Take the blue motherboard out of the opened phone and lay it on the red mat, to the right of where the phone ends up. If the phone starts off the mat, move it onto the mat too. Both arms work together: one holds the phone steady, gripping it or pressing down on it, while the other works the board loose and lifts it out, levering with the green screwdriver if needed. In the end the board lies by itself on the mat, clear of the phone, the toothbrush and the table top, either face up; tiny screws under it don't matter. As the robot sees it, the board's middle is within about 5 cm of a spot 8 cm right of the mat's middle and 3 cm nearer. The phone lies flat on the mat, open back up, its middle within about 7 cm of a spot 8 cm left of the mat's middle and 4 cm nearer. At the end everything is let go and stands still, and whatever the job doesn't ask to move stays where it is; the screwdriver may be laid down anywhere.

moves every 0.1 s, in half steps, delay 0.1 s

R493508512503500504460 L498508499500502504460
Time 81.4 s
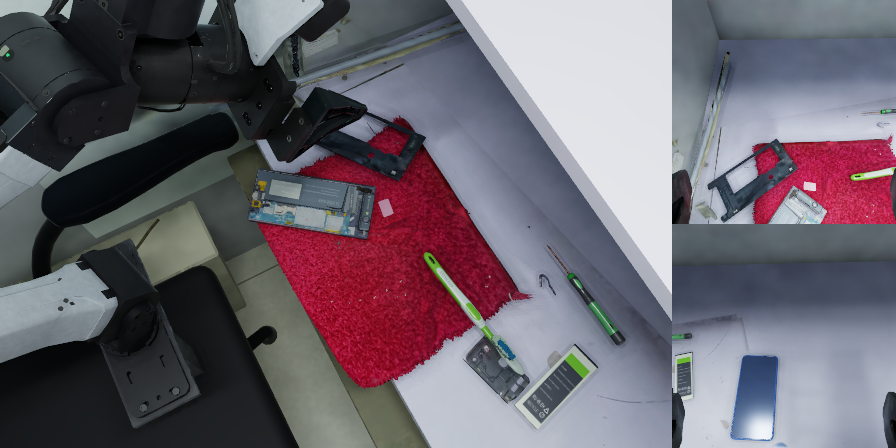C569 R565626210572557540547503412098 L503627331574557536545498411098

R487514525505500507460 L496514498501504507460
R471532553512502516460 L494534494500510516461
R457546574517506523460 L490552492498516524481
R446558594523510529460 L486574488495522534490
R446560598527516531469 L483586486495526538500
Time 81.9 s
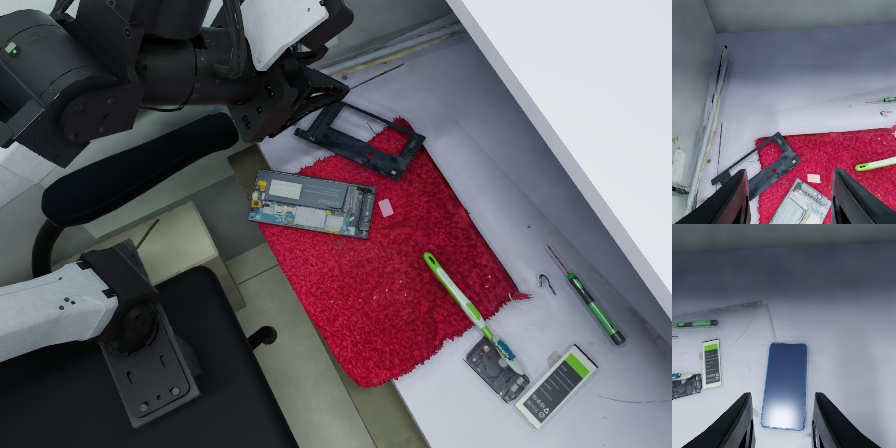C569 R557634223563563547551513415015 L502631331571562533540502409041

R451562598527522533484 L481590480496530541500
R454560600529526534500 L479590480495532543500
R457560604531528535500 L478588479495532543500
R457560607534530534500 L476590478495530543500
R457560611534528534500 L474590477495530543500
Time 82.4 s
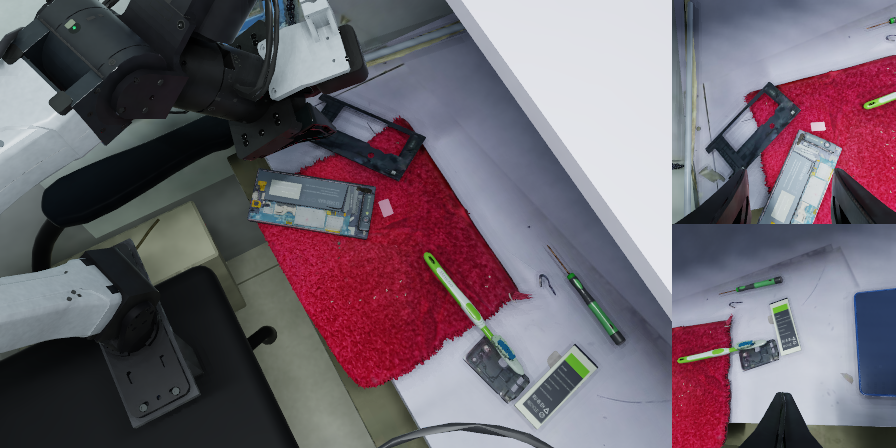C569 R543649246547571553542534416000 L500647329558579521523508403041

R457554616536528534500 L473588478497530544500
R456552622538526535500 L475586479497532544500
R454552625538524535500 L473586478497530544500
R451550626540522536500 L470586479497530544500
R449548630540520536500 L470586479497530544500
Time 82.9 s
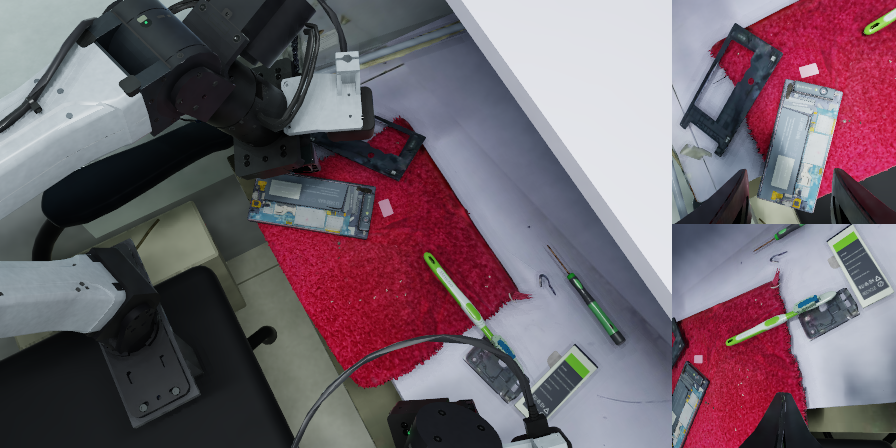C569 R531665268535573559524554419000 L497663327539592511504510401041

R449548631540520536500 L469584481497530544500
R445548634540518536500 L469584481497530544500
R442548635542516536500 L471578482497526539500
R440542638543516537500 L474572486499524536500
R446530639544514536500 L480562491499518527500
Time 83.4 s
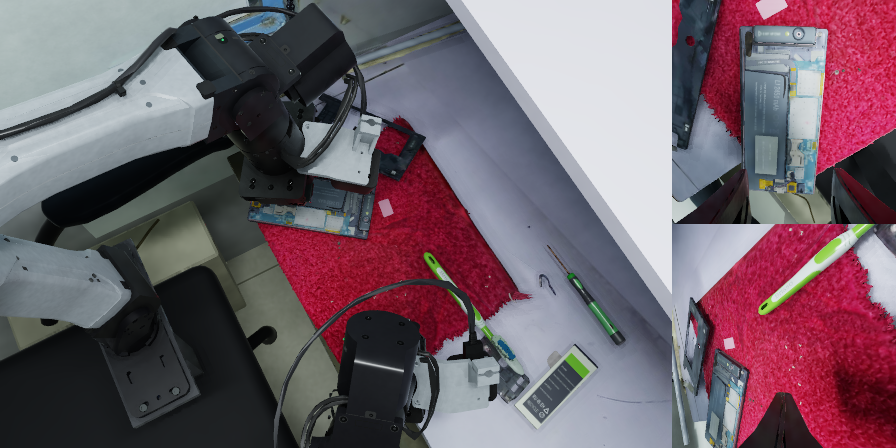C569 R519682290525570567504568427000 L493678324516599504485507401041

R448518640543512535500 L487554495498512520500
R463508626537508527500 L490548497499508511500
R474506609531506522500 L496546495499506506500
R488506585523504512500 L497542494499504506500
R495508568517502507500 L498540495497502505500
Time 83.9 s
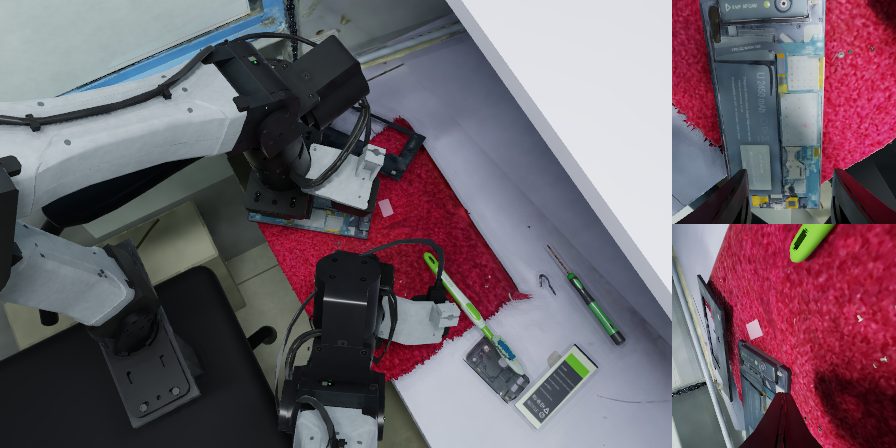C569 R513691311519562576488578439000 L492687324510599504480506402041

R495504550511500504500 L498532495
R495502538508498502500 L494524494
R493498526506498501500 L493516492
R494498519 L491512491497502505500
R493500512 L490512490494502506500
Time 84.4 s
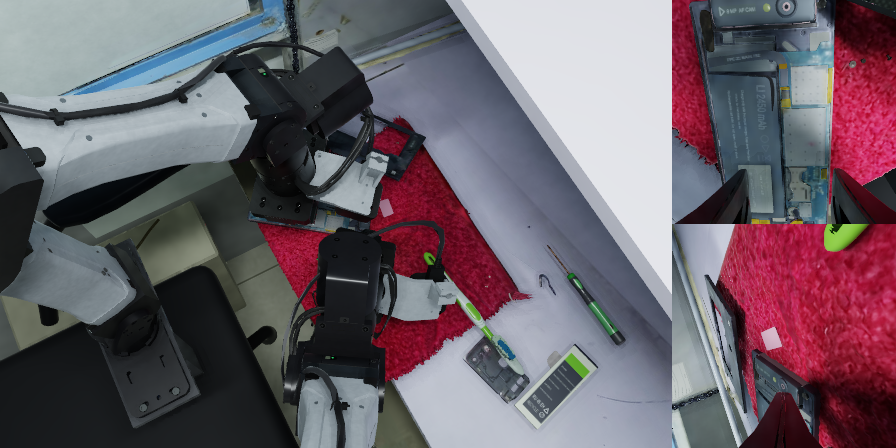C569 R514692316519560578487580442000 L494690325511599505480508402041

R493500512 L488510489494502506500
R493500512 L486510488494500506500
R493500512 L488510489494500506500
R494500511 L491506491495500504500
R494500506 L495502493
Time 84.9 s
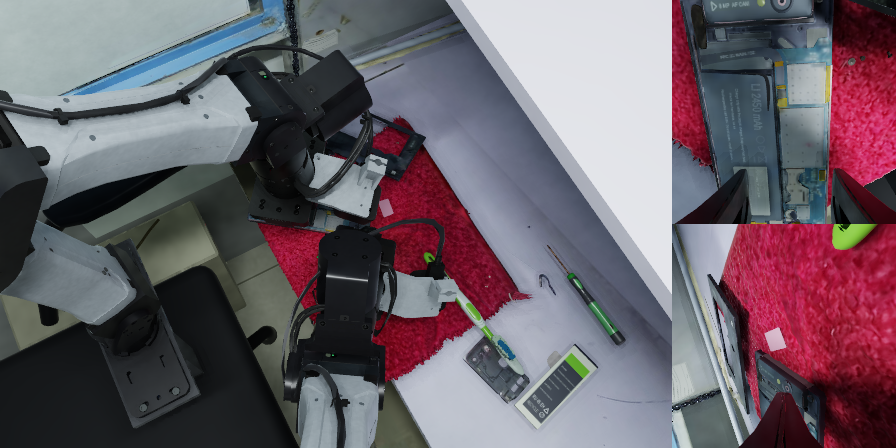C569 R513692317519559578487581442000 L493691324510599505479506402041

R495500504 L496500495
R497500501 L496500495
L497500496
hold
hold
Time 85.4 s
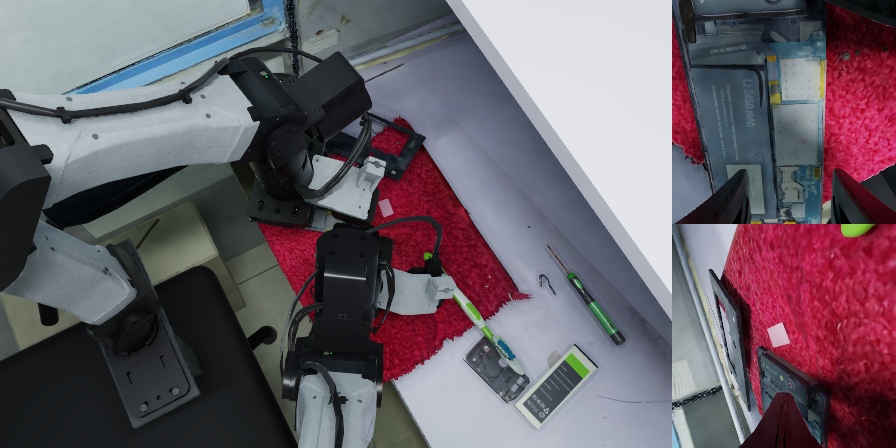C569 R513692317518559579487581443000 L492691324509600504479505402041

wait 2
R498506499 L501500498
R496510498500496500500 L501502498
R495522497 L500508496
R494532494498494499500 L499512493500496500500
R496540491 L501516494
R498540487 L505516496
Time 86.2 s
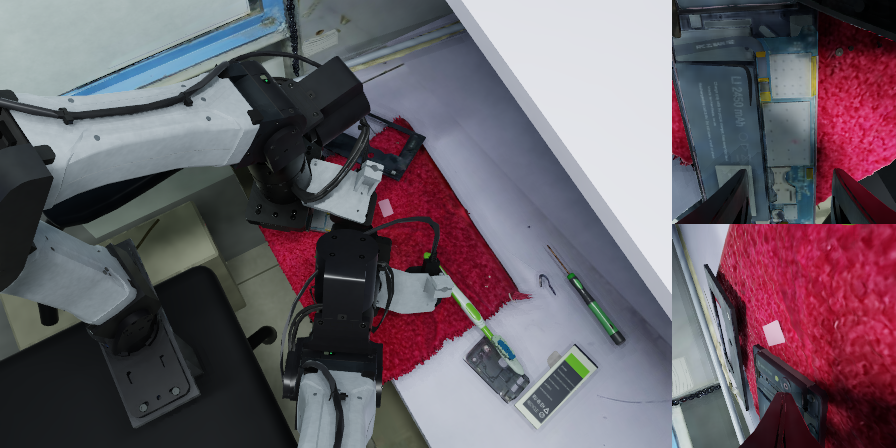C569 R512694318516558580487581443000 L491692323508600503480504402041

R498530487 L504512497
R500522488 L504514500
R500524488 L504516500503496499500
R499526486 L504518500
R499526486494498499500 L502520501
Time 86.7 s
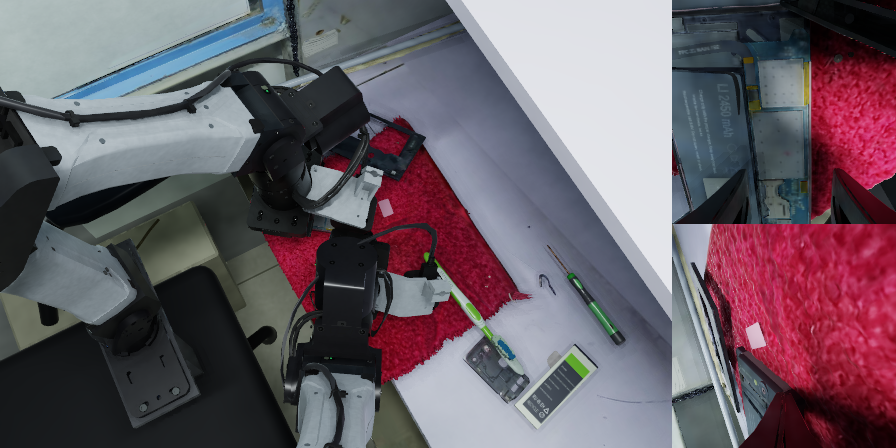C569 R512696318516557581487582445000 L492695322509600503481505402041

R500526484494498499500 L500520500
R500526484492498498500 L500518500
R500526484491498500500 L498516499
R500524484491498500500 L498514499
R500524484491498500500 L498514499
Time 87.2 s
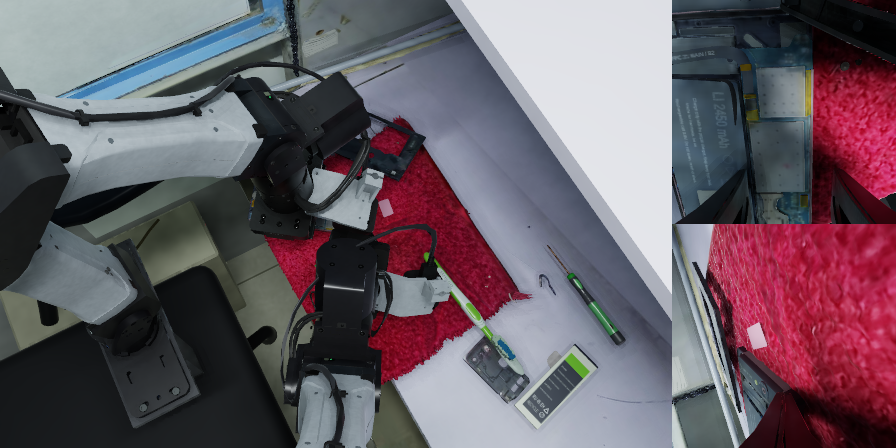C569 R512696318516556581488583446000 L492696322509600504482505402041

R500524484491498500500 L496514498
R500524484491498500500 L496514498
R501524487491500500500 L496512498
R501522487491500500500 L496512498
R501522487491500500500 L496512498
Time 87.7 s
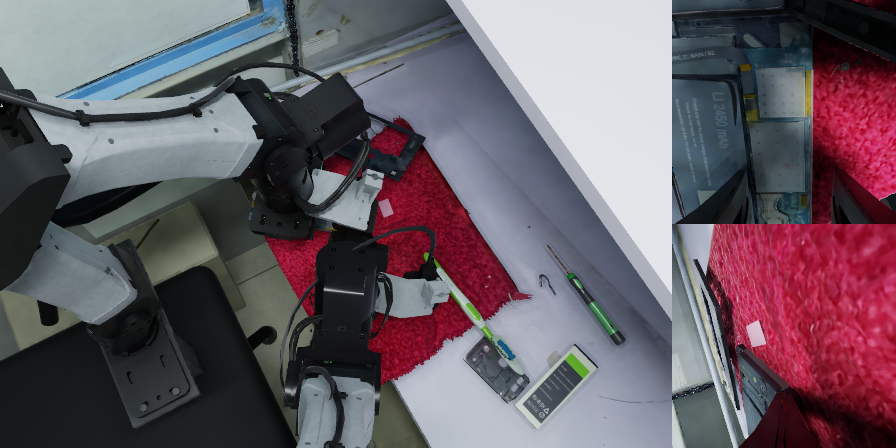C569 R512697318516555582489583446000 L492697322509600504482506402041

R501520487491500500500 L498510499
R501516489493500501500 L498506499
R502512492495502502500 L498504499
R501510494 L498504499
R499510493 L498504499500500500460
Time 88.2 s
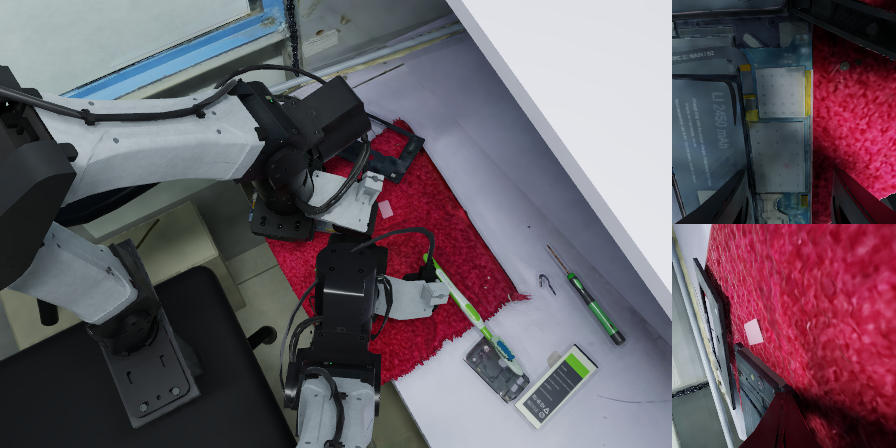C569 R511698317515556581489583445000 L492698322509600504482506402041

R501510494 L498504499500500500460
R501510494 L494504494497500501475
R501508494 L496504495497500501476
R498508495 L496504495497500501476
R500508496 L496504495
R500508496 L496504495
R501508494 L496502495
R500508496 L496498495
R500508496 L496492495
R501508494 L496486495
R501508494 L496476495
R501508494 L496468495
R501508494 L496466495
R501508494 L496462495
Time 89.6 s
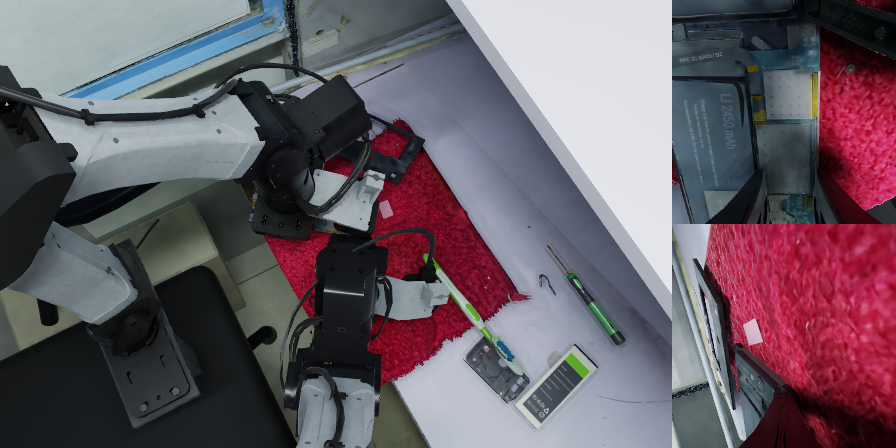C569 R511698317515556581489583445000 L493697323509599505482507402025

R501508494 L496464495
R501508494 L496468495
R501508494 L496470495
R501510494 L498474499
R501508494 L504474505
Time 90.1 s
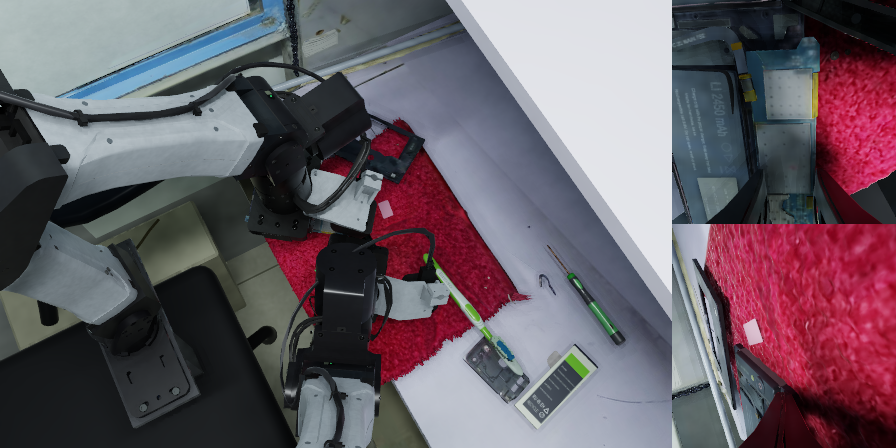C569 R511698317515556581488583445000 L491696321506600502482503402025

R501510494 L510474508503500495490
R501508494 L511476508503500495490
R501508494 L510484508
R501508494 L504494505
R500508496
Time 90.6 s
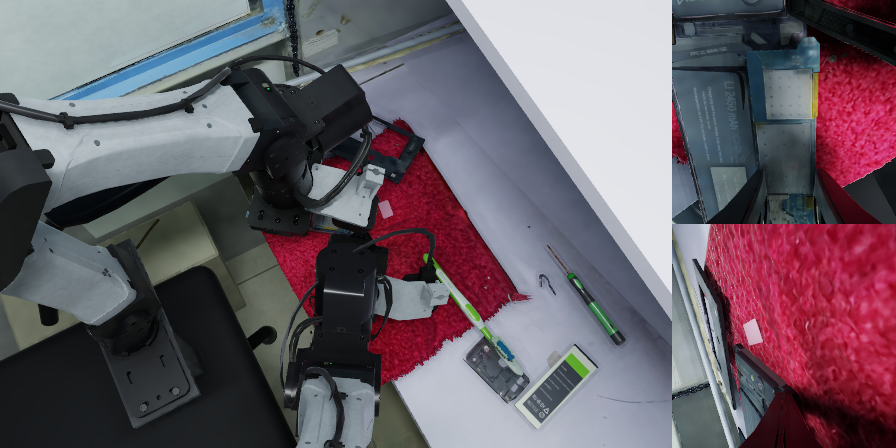C569 R511698317515556581488583445000 L492693322508600503482505402025

R501508494
R501508494
R501508494
R500504496
R501498498
R501478494
R500458491
R505436462490498492500 L501496494
R511416438490498485500 L501492487
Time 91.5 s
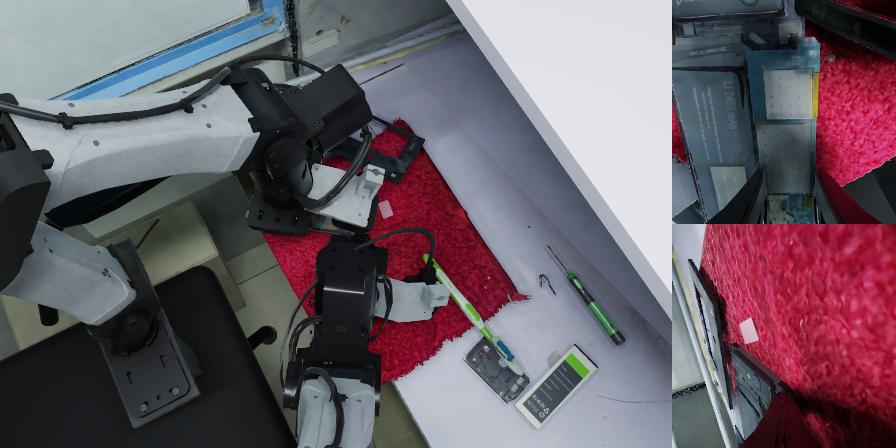C569 R511699314515563577488578439000 L492693322508600503481505402025

R527394412490496467540 L511486467
R542384402491494454540 L520480452
R562384395490492440540 L543484434
R576398386485492432540 L559490430501492503490
R584396389484490425540 L573498428501488503490
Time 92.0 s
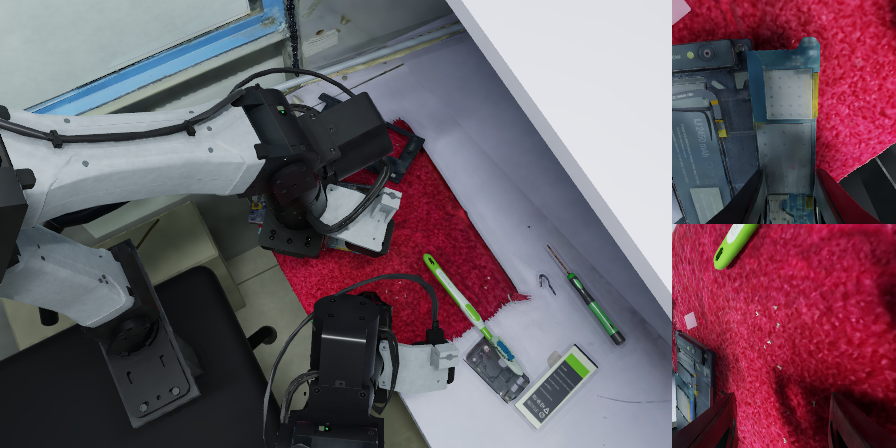C569 R515693285524576560507560420065 L500689311511599503476505403025

R585392394485488423533 L579508431502486505490
R579394411489488428516 L574522436502482505490
R572402428493490434507 L574532440503482504490
R557414463502492451500 L557546454504484502490
R545420493509496462500 L547554469504484500490
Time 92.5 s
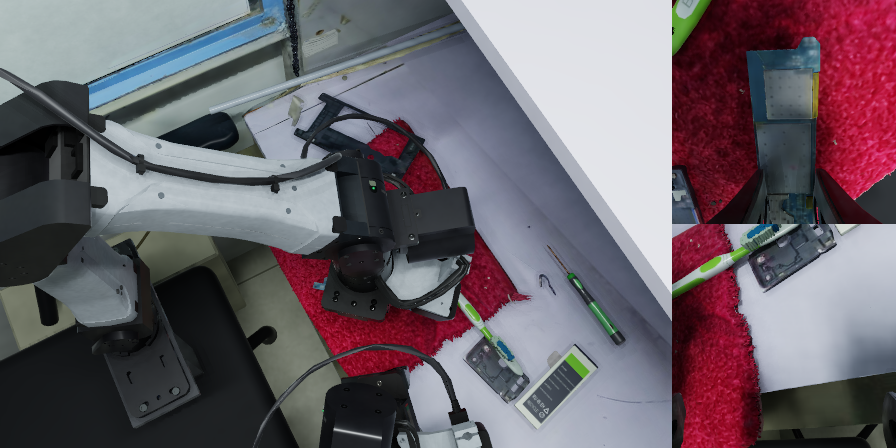C569 R525686260545577545532534411097 L515692295508600501476503403025

R534424521520498472500 L529548489505486498490
R526424535526500478500 L518540501505488498490
R524424540532502483500 L511528506505492498490
R522422544534502484500 L503524506506494501490
R521420546535504485500 L494524506505494503514
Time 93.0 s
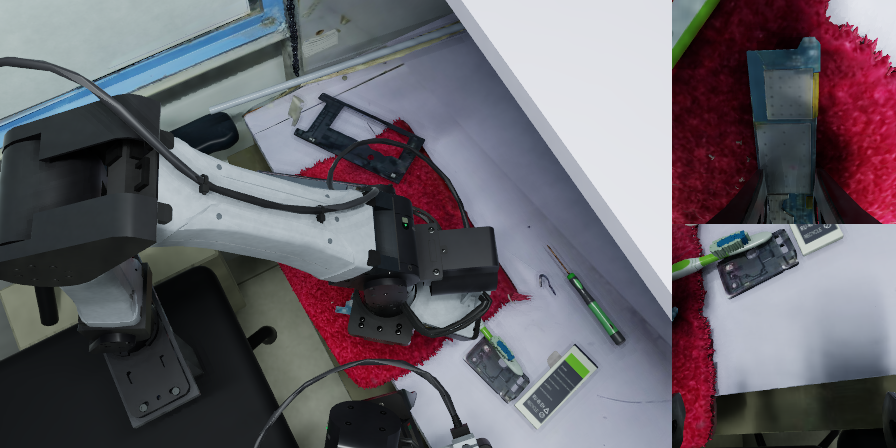C569 R527687257548578541536526410097 L519697293510600501480503402025

R521420548537504486500 L492522507506496506512
R520426547535504487500 L490522506506496506510
R514440544530502491500 L488520505506496506500
R511454538523502495500 L488520505506496506500
R506466531518500496500 L488518505504498505500
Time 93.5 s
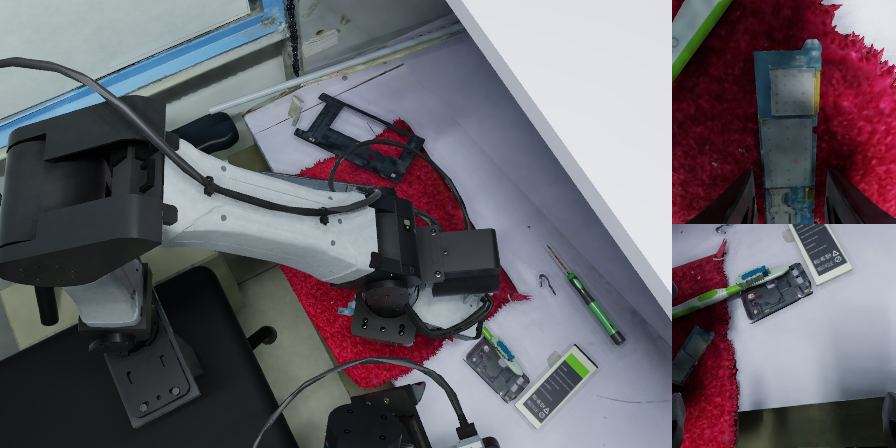C569 R529681259552571547536532412097 L520697293510599502481504402036

R505478521513500498500 L491512504
R502488513507500499500 L494502503
R500496504 L495480502
L491460500
L484428496
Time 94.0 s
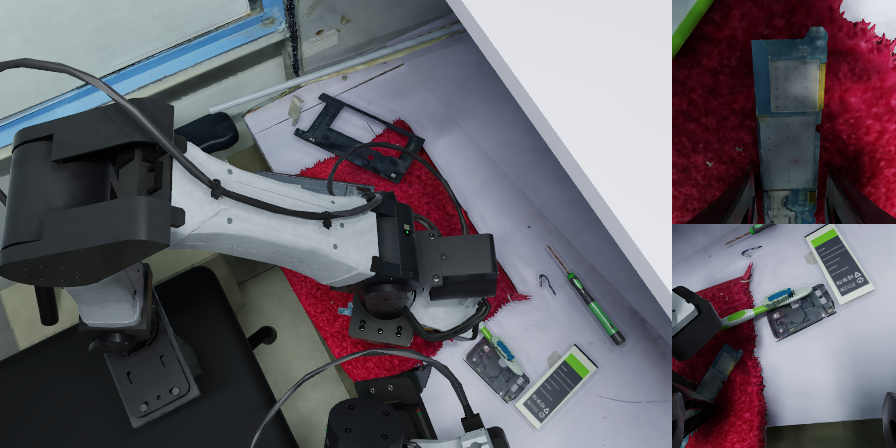C569 R530677263553567552536537415097 L518699294509600503481505402036

L478396490
L482392488500500496540
L480406487499500497540
L477444492499500502540
L480466496498500504524
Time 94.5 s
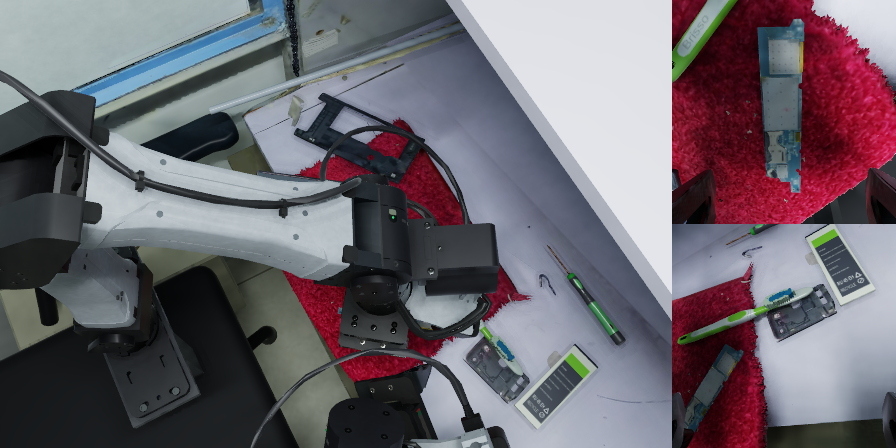C569 R530677263553567552536537415097 L516685292509600504481506402083

L489474499499500502514
L496474498
L501474498
L505474498499500493500
L505476498499500493500
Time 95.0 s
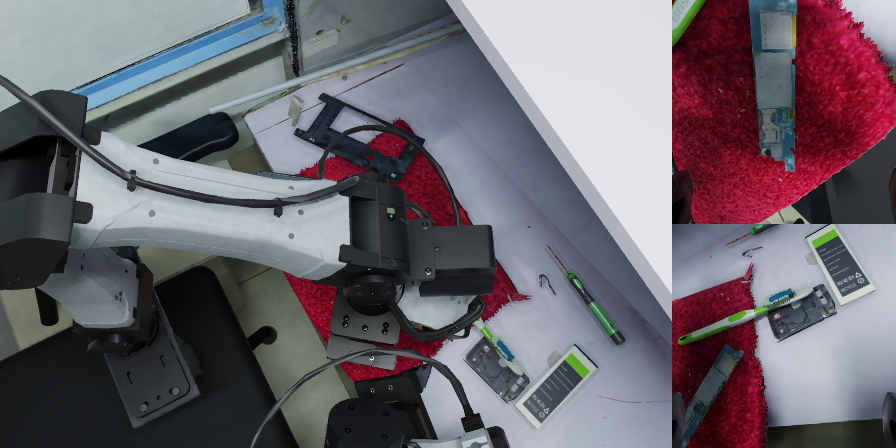C569 R530677263553567552536537415097 L514684292506600504481505402097

L505482498
L503492499
hold
hold
hold
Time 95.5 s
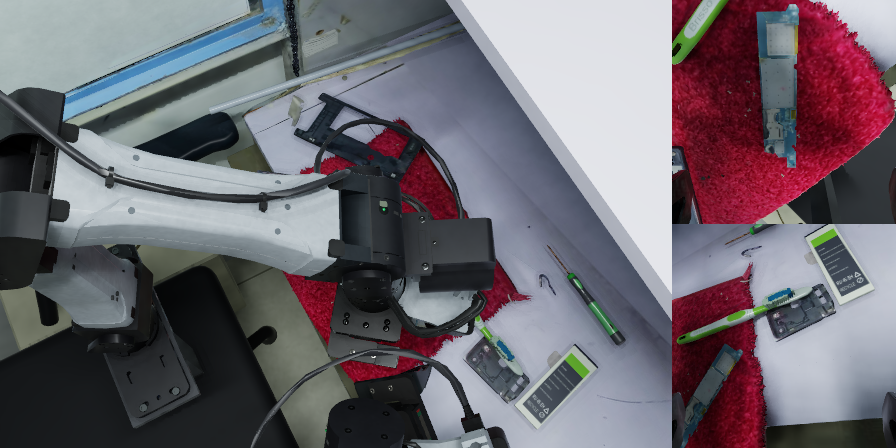C569 R530677263553567552536537414097 L514682292509600504482506402097

hold
hold
hold
hold
hold
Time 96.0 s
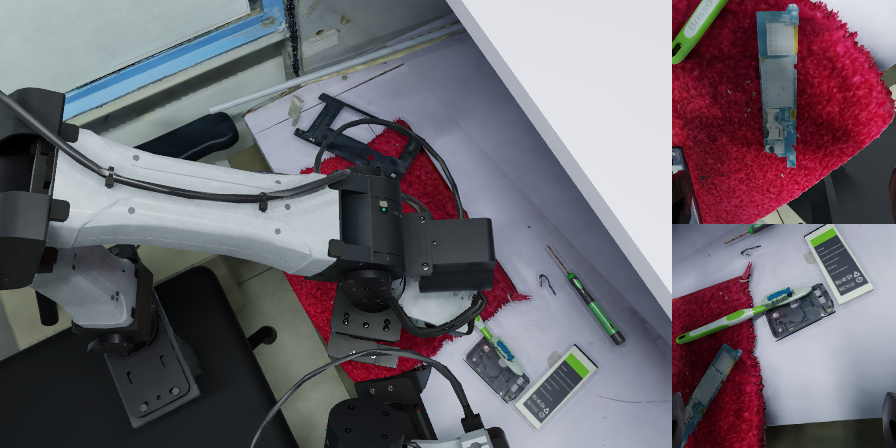C569 R530677263553567552536537414097 L514682292509600504482506402097

hold
hold
hold
hold
hold
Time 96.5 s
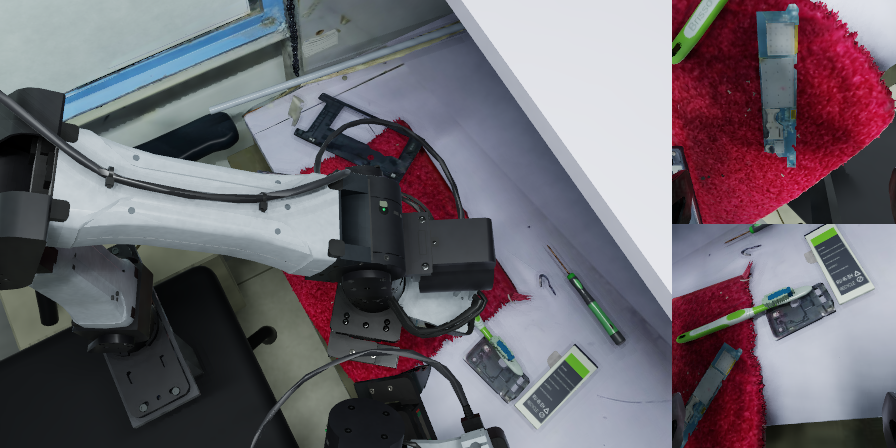C569 R530677263553567552536537415097 L514682292509600504482506402097

done
